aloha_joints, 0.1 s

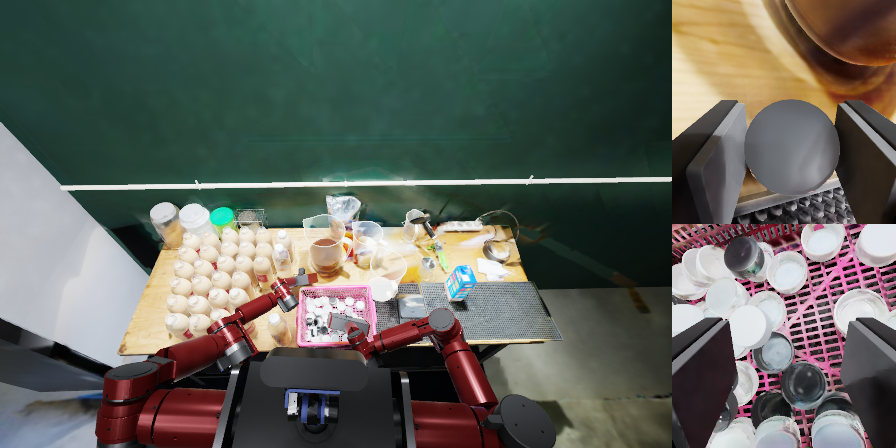R joints 166 -97 -30 89 37 -68 -51, 403 -57 109, 55 13 -83, -10 -97 -22, 46. L joints -124 -110 136 -27 1 26 -60, 614 113 40, 54 -34 -77, -1 -91 41, 36. Camera -64 -32 1269, 64 2 -77, 5 -100 1
[-2.170, -1.918, 2.382, -0.478, 0.010, 0.462, -1.047, 0.47, 2.889, -1.698, -0.523, 1.551, 0.646, -1.185, -0.888, 0.59]

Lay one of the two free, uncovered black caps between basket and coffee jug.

[-2.171, -1.918, 2.381, -0.475, 0.009, 0.460, -1.047, 0.42, 2.841, -1.834, -0.538, 1.408, 0.723, -1.298, -1.100, 0.58]
